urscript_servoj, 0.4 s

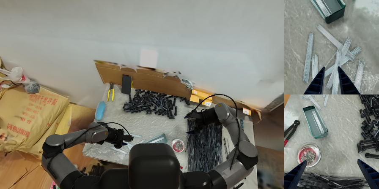R joints -46 -73 46 -65 59 -75 -6, 394 -311 172, 2 59 -81, 100 -4 0, 97. L joints -61 59 -86 -96 -78 -32 -24, 327 87 62, 0 -56 -83, -99 13 -9, 23. Camera -12 15 1313, 49 -3 -87, -4 -100 2
servoj([-0.8003, -1.2762, 0.8023, -1.1427, 1.0356, -1.3108, -0.1003]) # right
rq_move(9) # right
servoj([-1.0599, 1.0212, -1.4946, -1.6712, -1.3549, -0.5593, -0.4251]) # left
rq_move(197) # left

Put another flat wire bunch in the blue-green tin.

servoj([-0.9945, 1.0247, -1.3848, -1.4972, -1.1307, -0.7552, -0.0858]) # left
rq_move(196) # left
